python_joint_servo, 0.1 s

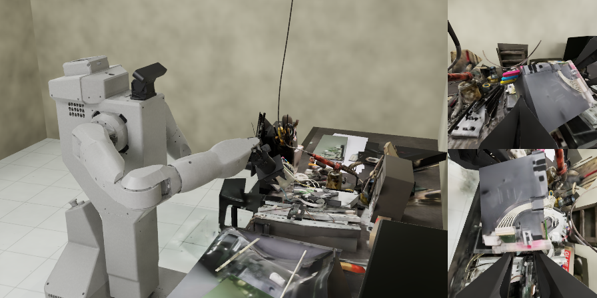R joints -85 -40 84 102 -24 -28 43, 626 53 160, 32 62 -72, 82 20 54, 31. L joints 8 37 -22 -131 42 27 -39, 577 171 150, 100 -8 -1, -8 -100 -2, 0. Torso joints -555. Base. Camera 1118 -1645 920, -37 87 -34, 92 39 0
right.servo_j([-1.490, -0.702, 1.460, 1.778, -0.423, -0.487, 0.755])
right.gripper.move(0.031)
left.servo_j([0.134, 0.651, -0.393, -2.282, 0.730, 0.469, -0.686])
left.gripper.move(0.000)
torso.move(-0.555)
base.move(0.000, 0.000, 0.000)

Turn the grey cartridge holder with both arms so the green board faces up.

right.servo_j([-1.418, -0.735, 1.422, 1.882, -0.335, -0.431, 0.638])
right.gripper.move(0.032)
left.servo_j([0.128, 0.676, -0.426, -2.278, 0.694, 0.394, -0.613])
